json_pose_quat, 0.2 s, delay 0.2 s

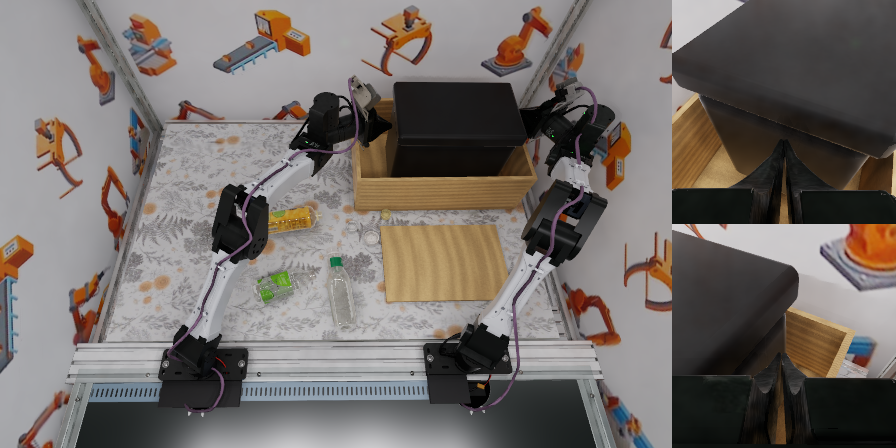R 586 -492 225, 87 50 -1, 50 -87 -2, 0. L 538 -141 231, 39 -92 -2, -92 -39 1, 0. Camera -160 12 962, 49 -2 -87, -2 -100 1
{"right": {"position": [0.586, -0.492, 0.225], "rotation": [0.188, -0.690, -0.175, -0.676], "gripper": 0.000}, "left": {"position": [0.538, -0.141, 0.231], "rotation": [0.390, 0.597, -0.392, 0.581], "gripper": 0.000}}

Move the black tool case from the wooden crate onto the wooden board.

{"right": {"position": [0.589, -0.464, 0.224], "rotation": [0.216, -0.688, -0.196, -0.665]}, "left": {"position": [0.519, -0.162, 0.230], "rotation": [0.404, 0.591, -0.404, 0.569]}}
